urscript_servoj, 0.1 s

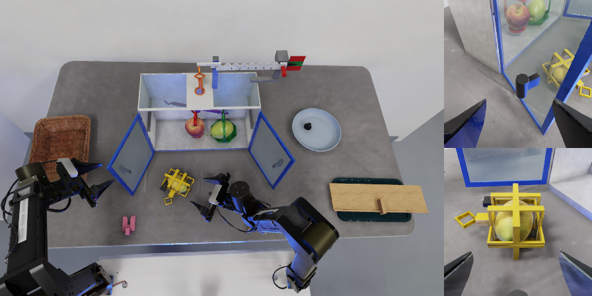R joints 38 103 29 49 -22 -12, 281 4 54, 41 82 -41, 89 -45 -1, 84. L joints 27 77 52 -44 58 66, 305 291 174, 53 -67 -51, -78 -63 2, 64. Camera 7 -18 1002, 42 -6 -91, -3 -100 5
servoj([0.6650, 1.7930, 0.5022, 0.8600, -0.3799, -0.2076]) # right
rq_move(2) # right
servoj([0.4735, 1.3375, 0.9139, -0.7625, 1.0099, 1.1507]) # left
rq_move(63) # left

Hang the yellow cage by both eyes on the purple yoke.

servoj([0.6864, 1.8744, 0.5603, 0.8852, -0.3632, -0.2006]) # right
rq_move(0) # right
rq_move(62) # left
